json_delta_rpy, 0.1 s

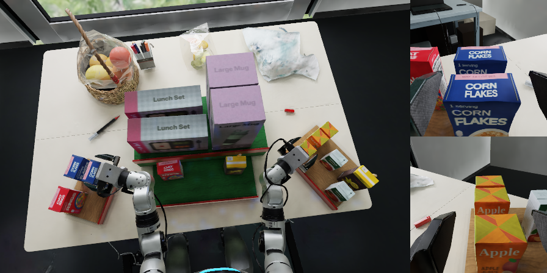R 372 -333 120, 54 -83 -14, -84 -55 1, 71. L 352 345 154, 34 93 -14, 94 -35 -1, 81. Camera 177 5 926, 31 -1 -95, -9 -100 -1

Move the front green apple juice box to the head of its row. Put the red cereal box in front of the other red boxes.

{"right": {"position": {"x": -6.8, "y": -4.0, "z": 2.0}, "grip": 0.88}, "left": {"position": {"x": -1.7, "y": -11.2, "z": 3.2}, "rotation": {"roll": 0.3, "pitch": 0.0, "yaw": -4.4}, "grip": 1.00}}
